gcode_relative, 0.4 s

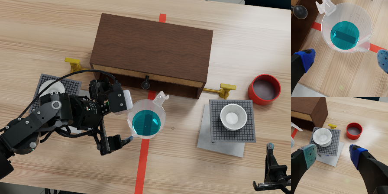R 224 -270 252, 83 23 -51, 26 -97 0, 47. L 263 47 114, 23 -60 -77, -93 -37 0, 92. Camera 66 -31 899, 31 5 -95, 16 -99 0

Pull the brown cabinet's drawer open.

T1 G91 G1 X0.0 Y0.0 Z0.0 A0.0 B0.0 C0.0 S48.3
T2 G91 G1 X-1.3 Y2.9 Z0.4 A0.1 B0.0 C-0.1 S93.6
